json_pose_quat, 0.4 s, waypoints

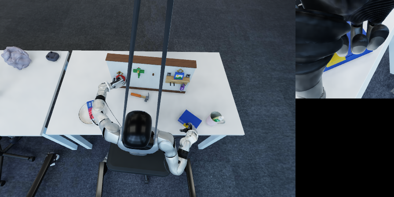R 149 -283 57, 41 68 -61, 73 -65 -23, 57, tips -36 60 134, -34 132 130, -32 75 77, -47 78 73, -57 81 60. L 452 199 147, 90 9 -42, 8 -100 -5, 76, tips 6 54 136, 2 147 128, 14 81 76, 29 84 75, 42 84 66. Camera -196 -47 1057, 48 3 -88, 9 -100 2
{"right": {"position": [0.149, -0.283, 0.057], "rotation": [0.269, -0.839, -0.322, -0.347], "gripper": 0.057, "thumb": [-0.036, 0.060, 0.134], "index": [-0.034, 0.132, 0.130], "middle": [-0.032, 0.075, 0.077], "ring": [-0.047, 0.078, 0.073], "little": [-0.057, 0.081, 0.060]}, "left": {"position": [0.452, 0.199, 0.147], "rotation": [0.043, -0.842, -0.019, -0.537], "gripper": 0.076, "thumb": [0.006, 0.054, 0.136], "index": [0.002, 0.147, 0.128], "middle": [0.014, 0.081, 0.076], "ring": [0.029, 0.084, 0.075], "little": [0.042, 0.084, 0.066]}}

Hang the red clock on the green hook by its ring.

{"right": {"position": [0.148, -0.281, 0.057], "rotation": [0.274, -0.841, -0.319, -0.342], "gripper": 0.060, "thumb": [-0.036, 0.061, 0.134], "index": [-0.035, 0.131, 0.131]}, "left": {"position": [0.452, 0.198, 0.147], "rotation": [0.038, -0.843, -0.014, -0.537], "gripper": 0.038, "thumb": [0.008, 0.061, 0.136], "index": [0.006, 0.138, 0.130]}}
